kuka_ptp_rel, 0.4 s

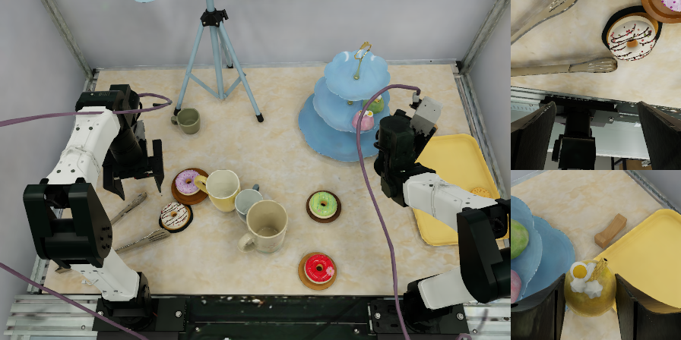R joints 15 82 38 20 44 21, 398 -313 146, 81 -50 -30, -54 -84 -7, 44. L joints 1 94 81 -80 0 -12, 249 308 144, -6 0 -100, 22 -98 -1, 79. Camera -172 9 979, 49 4 -87, 1 -100 -4

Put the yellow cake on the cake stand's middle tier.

R: PTP_REL {A1 10.06, A2 -1.03, A3 2.41, A4 -5.95, A5 5.77, A6 4.52}
R: GRIP(42.0)
L: GRIP(79.7)
